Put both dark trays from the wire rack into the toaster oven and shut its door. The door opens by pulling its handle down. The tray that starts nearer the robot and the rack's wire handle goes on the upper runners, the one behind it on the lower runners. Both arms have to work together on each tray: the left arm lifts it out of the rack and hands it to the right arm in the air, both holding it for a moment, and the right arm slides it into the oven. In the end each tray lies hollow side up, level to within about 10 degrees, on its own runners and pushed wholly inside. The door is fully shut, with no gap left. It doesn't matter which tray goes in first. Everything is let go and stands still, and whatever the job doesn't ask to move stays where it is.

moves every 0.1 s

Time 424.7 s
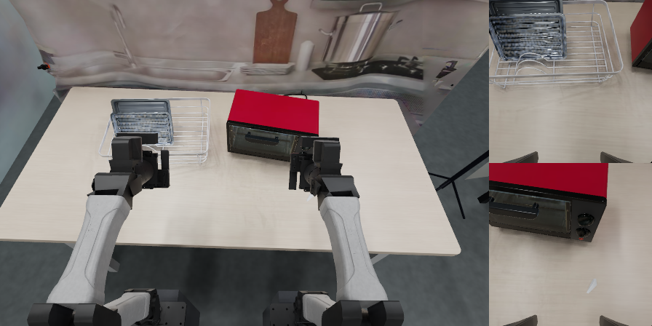C556 R551672352500573568600501499073 L439673353499568574600499502073

R495501506503503506500 L494501513500505506500
R490503512506507512500 L488503526500511512500
R485505517508510518500 L483505538499515517500
R481510518509511522500 L480511544498517520500
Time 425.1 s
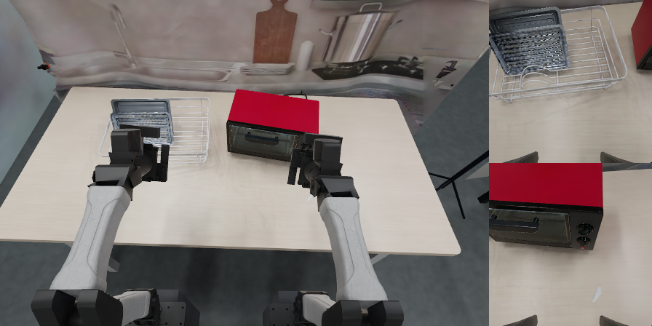C556 R550671356499567574599509493073 L436672360498566575599509495073

R479514517508511524500 L480513543497519521495
R478513518508512525500 L480512542497520522495
R478509519509512526500 L480509543498521522495
R477508520510511526500 L481510544498522522500
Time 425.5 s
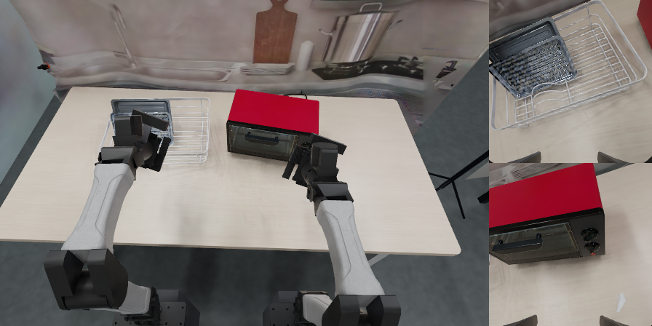C556 R546674361496561579595527484073 L430674371497567575594527480066

R476509520510511526500 L482512543497522522500
R476509520510511526500 L482513543497522522500
R476508520510511526495 L482514543497522521500
R478509521510512525495 L481514543497521521500
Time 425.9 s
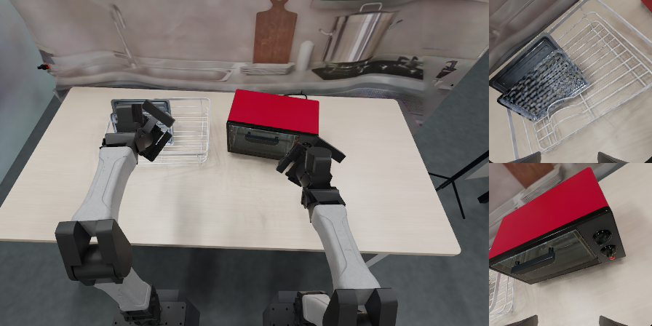C556 R539675367492548588582552479068 L423675386497566575579547461066

R480511521509512525500 L481515543497521521494
R482514522508513525500 L482516543496521522494
R484518522507514525500 L483517543496522522494
R485520522507514524500 L482518543496522521500
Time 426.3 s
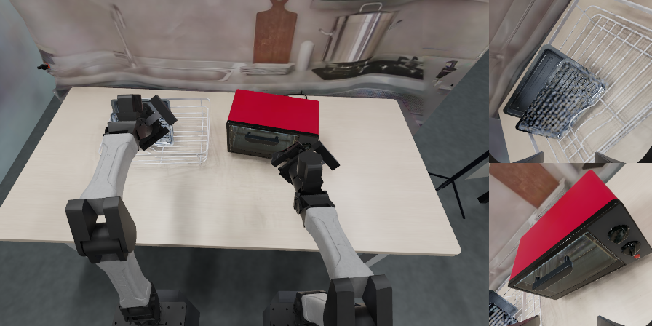C556 R533675373492535593566572479067 L417675399497566575559562448059

R486519521507515524500 L482519543495522521500
R487518521508515524500 L481520542495521521500
R488516521508515524500 L482521541494521522500
R489516521508515524500 L484524539493522521500
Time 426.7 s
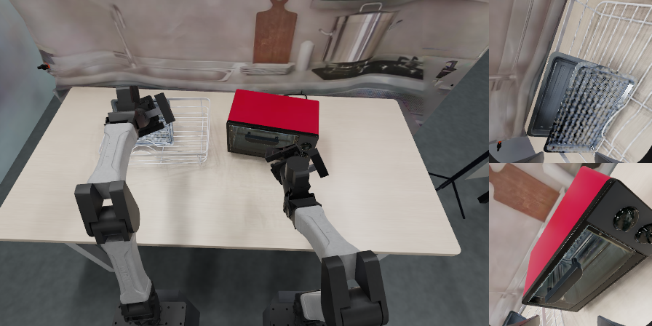C556 R527677380497525597547586480067 L410674414497563577535573441059

R491516519507515524496 L485527536492521520494
R493516516507514522500 L486530530491519518494
R495516512505512518500 L489533522490516515500
R496517511505512518500 L495533511489512510500
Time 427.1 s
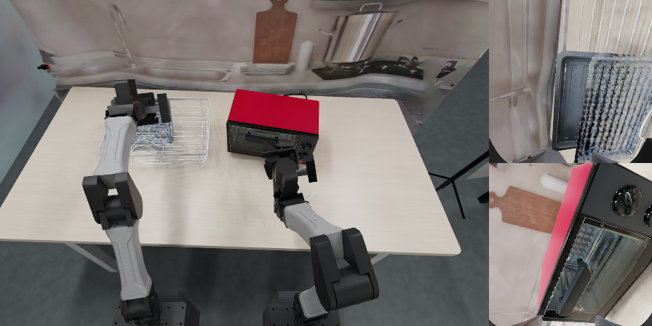C556 R523678386503515599528595485062 L404674425497562578512578439052

R496518510504511517500 L499533502489508505500
R496520510503511516500 L502532497490505501500
R498520506501508511500 L502531497491504500500
R499518505501507510500 L502530497491503499500
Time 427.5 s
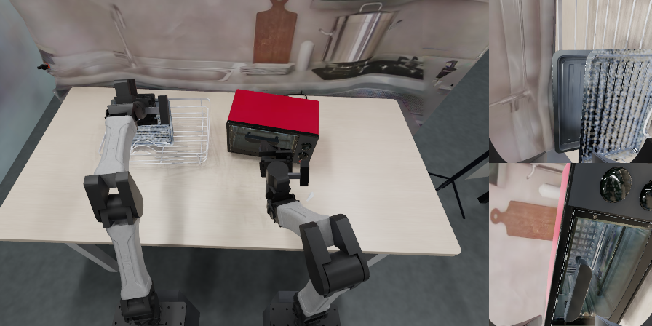C556 R520679389509510599515598488062 L404674426498563577506577437052

R500516505501507509500 L502531497491503499500
R498517506501507509500 L502529497492502498500
R496519506500507509500 L501523498494501498500
R496517507501506510500 L500513498496500499500
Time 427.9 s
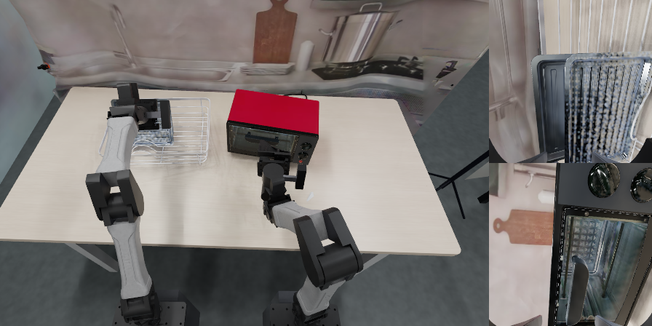C556 R519680390513508599508599491062 L405681425500568573506573432052

R498513507501505508500 L499503499
R500509505501504506500 L499498500
R500508504500503504500 L500495501
R500509503499503502500 L499495502
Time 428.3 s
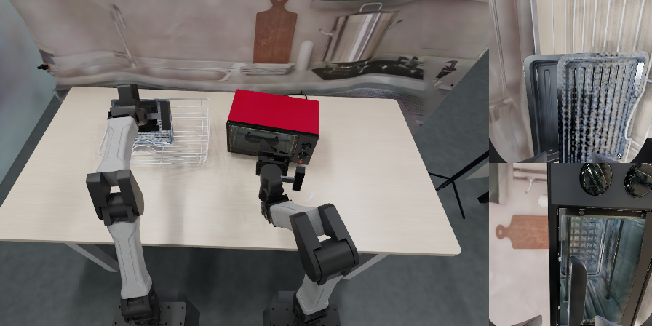C556 R519681391516506599502600493062 L405683425500570571506571430052

R499511502 L499495502
R499513502 L500496502
R499513501
R500509501
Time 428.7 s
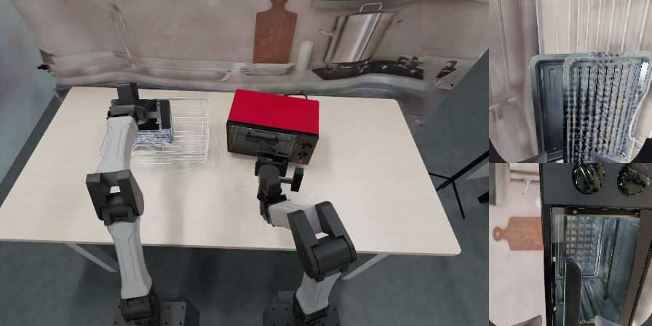C556 R519683392517508598501600492062 L405681425500569572506572431052

R500504500
hold
hold
hold
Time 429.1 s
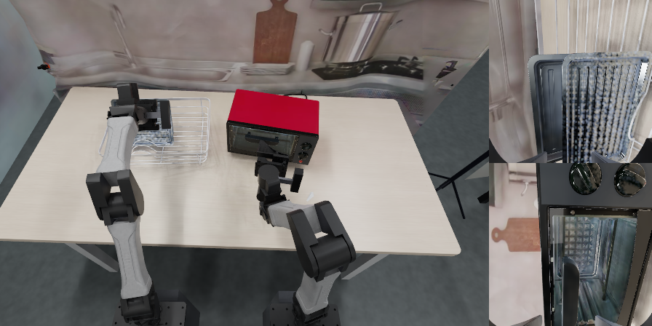C556 R519683392518508598501600492062 L405682425500569572506572431052

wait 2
R500501506 L500506510501501500500
R501502511 L499512518
R501502511 L500512518502501500500
R502502513 L501515515
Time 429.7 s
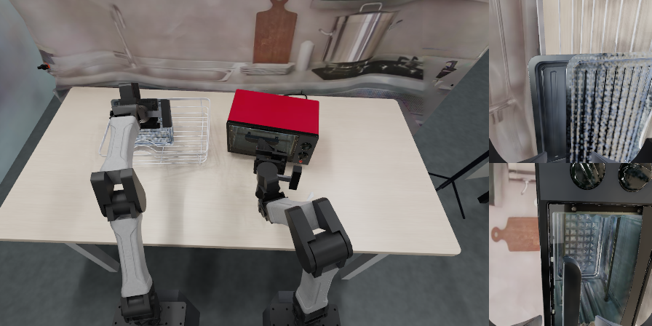C556 R518683394518507598500600492062 L404685430500568573506573432052

R502503514 L502512513
R503503512 L502503512
R506505512498500499496 L502502509
R506506512 L503502505
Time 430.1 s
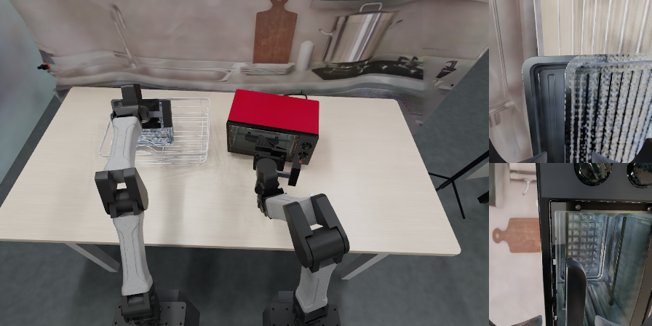C556 R518682397518506598500600494062 L403688433500568574506574433052

R505506513 L503503504
R504508511497499499500 L503506503
R503509510497498499500 L503507503
R502511510496498499500 L503507503
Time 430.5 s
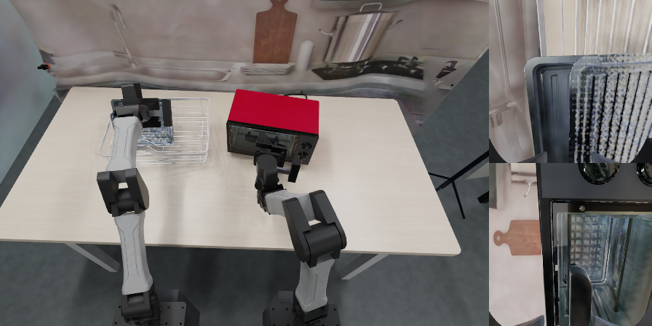C556 R519682401520505598499600495057 L403688435500567575506574433052

R503510510496498499500 L503507503
R503509507496498499500 L503507501
R502509504496498499495 L503505500
R502510503496498499495 L503504499
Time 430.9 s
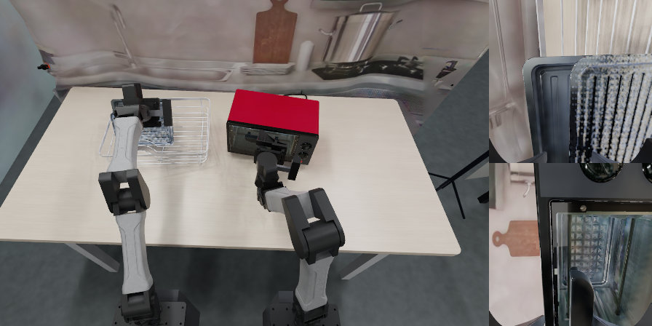C556 R519682403520505598499600495052 L403689436500567574506574433052

R502510502496497499489 L503504499
R502510502496497499500 L503504499
R502508502497498499465 L503504499499501500460
R502506502497498499472 L502504499499500500460
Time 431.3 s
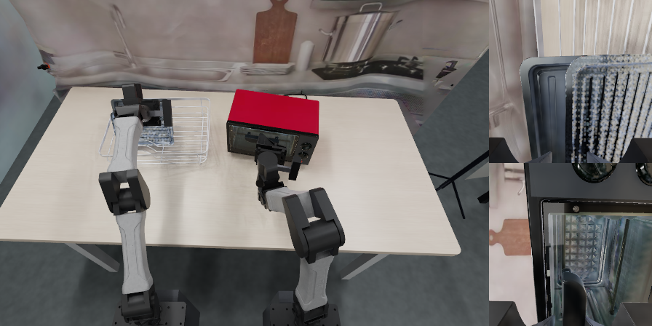C556 R519684404519508598500600492027 L403689435500568573506573432030

R501502501499499499482 L502503500500500500460
R501498501500499499492 L501501502501501500481
R501498501500499499492 L501502501501500499487
R501498501500499499492 L502502501501500499487
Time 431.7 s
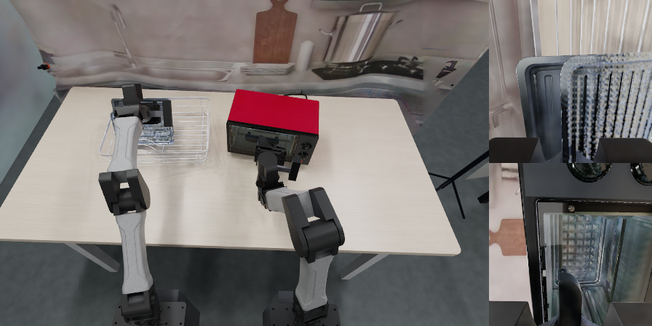C556 R519685404518509598500600491022 L403689435500568574505573432013

R501498501 L502502501500500499487
R501498501 L501502501
R501498501 L501502501
R501498501 L501501501
R501498501 L501501501
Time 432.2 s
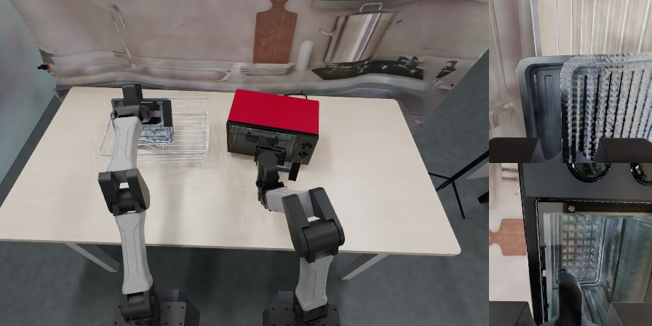C556 R519685404518509598500600491022 L403689435500568574505573432013

R501498501 L501501501
R501498501 L501502501
R501497501 L501502501
R501498501 L501502501
R501498501 L501501501
R501497501 L501501501
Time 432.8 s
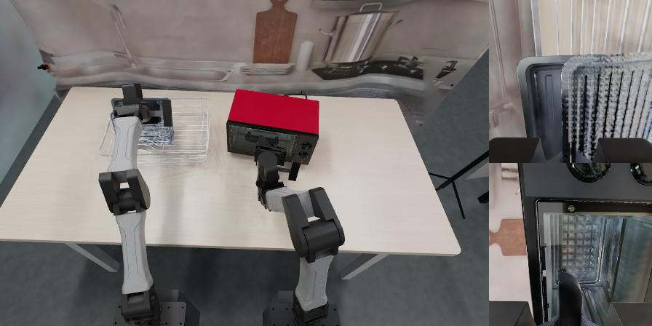C556 R519685404518509598500600491022 L403689435500568573506573432013

R501498501 L501501501
R501498501
R501498501 L501502500
R501498501 L501502500
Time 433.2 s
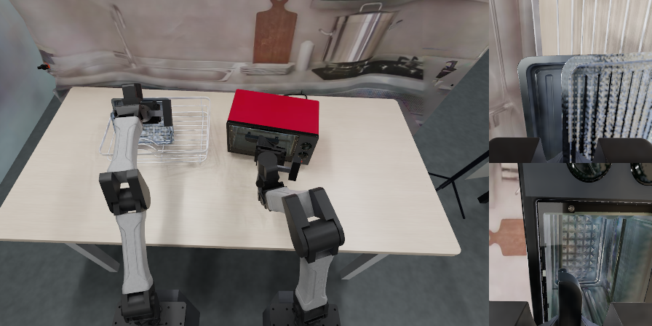C556 R519685404518509598500600491022 L403689436500568574506574433012

R501498501 L501502500
R500499494 L502499492498501500490
R498501487 L502496484497501500490
R497505477 L502494476495501500490
R495509467 L503492469493501500490
R496518458 L502494472492500500490
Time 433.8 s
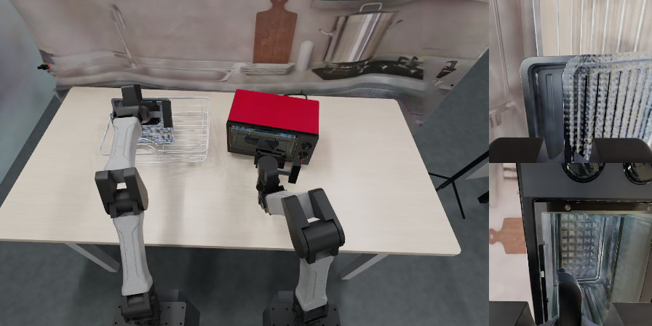C556 R518686400517507598499600493022 L404687433500567574505574433008

R495525453 L501496477493500500491
R495533453496502498490 L500499481493500500492
R495539455494502499490 L500499481493500500492
R496547460491501499490 L500499481493500500492
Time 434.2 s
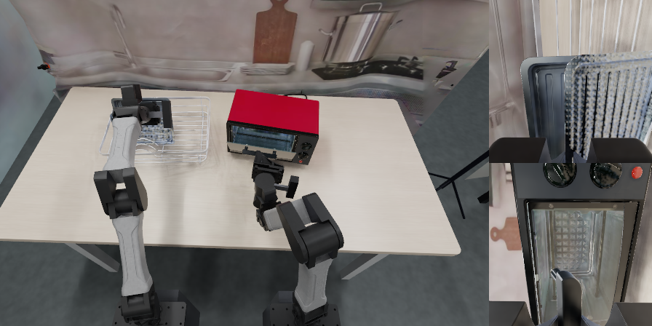C556 R516691389518505598499600495024 L404687433501567574505574433008

R497553464490501499490 L500499481493500500492
R498557470489501499490 L500499481493500500492
R499562473488501499490 L499500483494499500492
R500559476487500498514 L499501487495499500492
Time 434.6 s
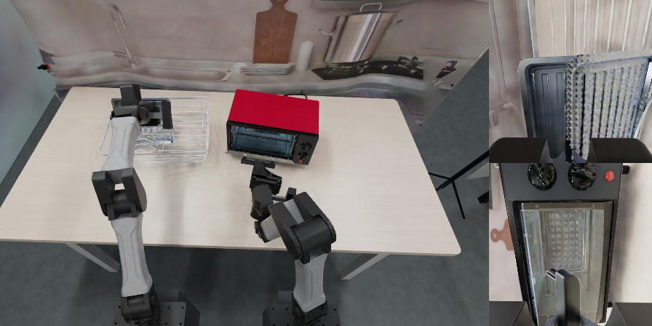C556 R515697384519504598496600497024 L404686430501570572505572430007

R500557478485499498500 L499502491496499500492
R499552474484499496500 L498502496
R498534472488499497485 L498502498
R498520476492499498489 L498502499
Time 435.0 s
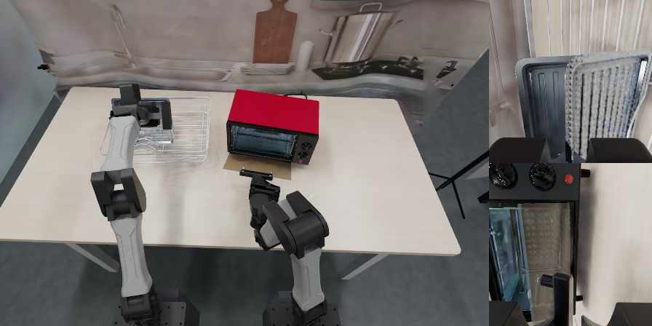C556 R514709378517515597498599485025 L405686428501571570505570429007

R498512478494500499500 L499502499
R500506480496501499505 L498502500
R501501480 L499502500
R502497481 L498502501
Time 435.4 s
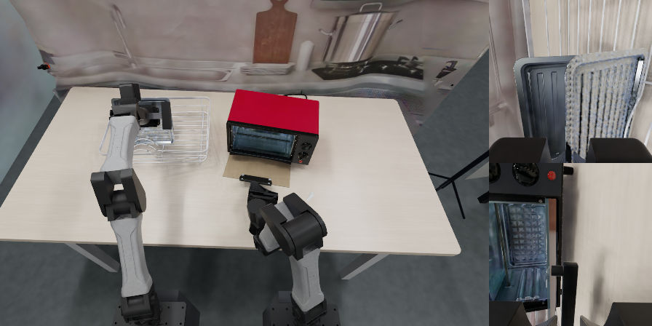C556 R513714374516521596500598478026 L405686427501572569505569428007

R503493483500503501500 L498502502
R503490487501503501500 L498502503
R503489487502503501500 L499502503
R503490487502503501500 L499502503
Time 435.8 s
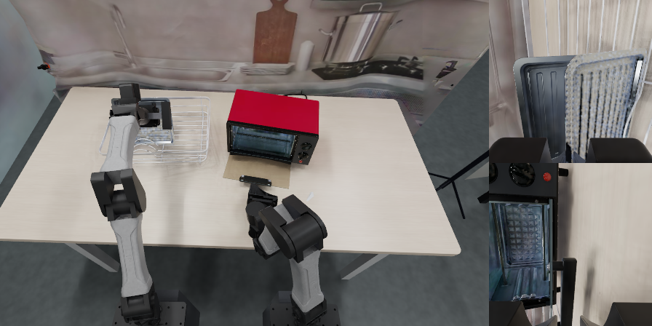C556 R512715371516523596500597477026 L405686427501572569505569428007

R503490487502502501500 L499502503
R503488490502502501500 L500502503
R504488492502502501500 L500502503
R504489493502503501500 L499502503
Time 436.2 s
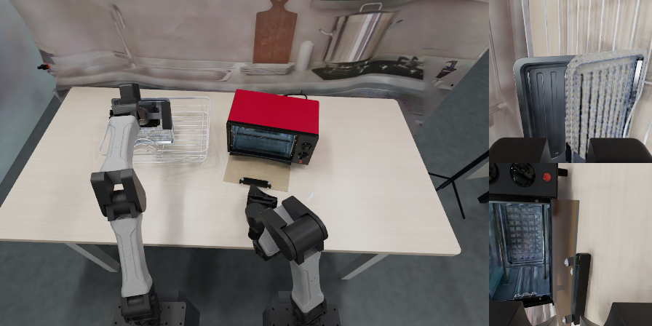C556 R512714370516523596499597477026 L405686427501572569505569428007

R504491492502502501500 L499502503
R504492492 L499502503
R504493494 L500502503
R502494498 L500502503
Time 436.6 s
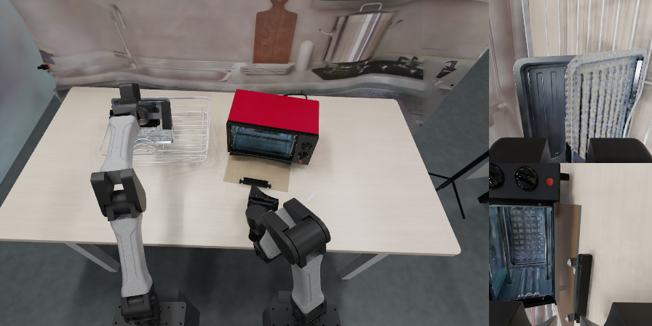C556 R513713368517522596498597478026 L405686427501572569505569428007

R501496499 L500502503
L499502503
L500501502
L500501501
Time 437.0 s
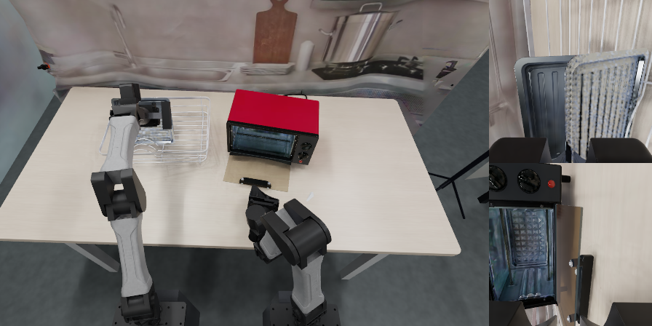C556 R513713368518522596498598478026 L404686428501572570505570429007

hold
hold
L500491499504500500493
L500480498508500500493
L501466495510500500493
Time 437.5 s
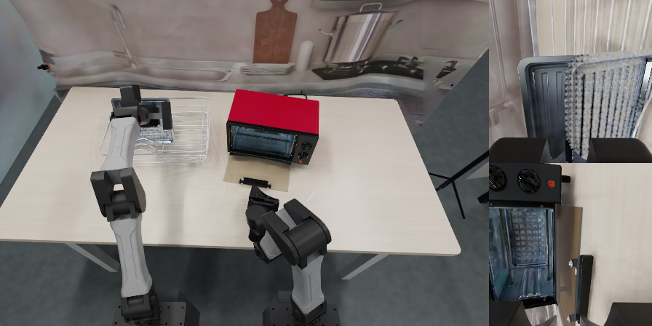C556 R513713368518522596498598478026 L404686429501568573505573432007

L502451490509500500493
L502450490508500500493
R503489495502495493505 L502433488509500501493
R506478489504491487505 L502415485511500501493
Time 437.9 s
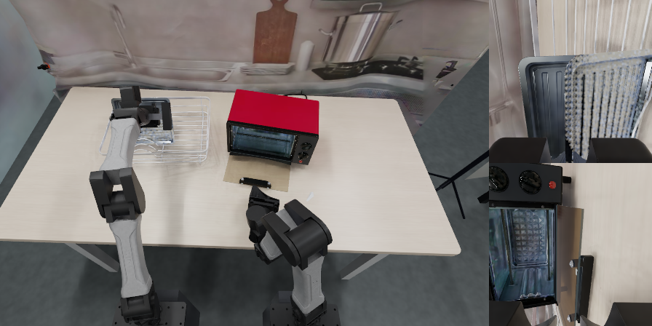C556 R514712367517521596501598478029 L404686428501569573506573432007

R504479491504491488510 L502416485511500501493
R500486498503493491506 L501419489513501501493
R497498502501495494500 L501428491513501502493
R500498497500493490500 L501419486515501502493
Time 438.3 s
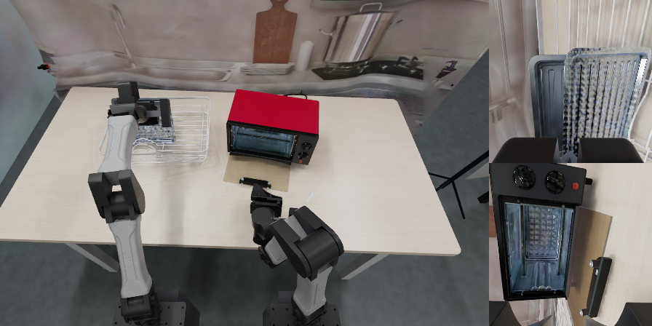C556 R515706365513516598508598483037 L405682427501569572507572431000

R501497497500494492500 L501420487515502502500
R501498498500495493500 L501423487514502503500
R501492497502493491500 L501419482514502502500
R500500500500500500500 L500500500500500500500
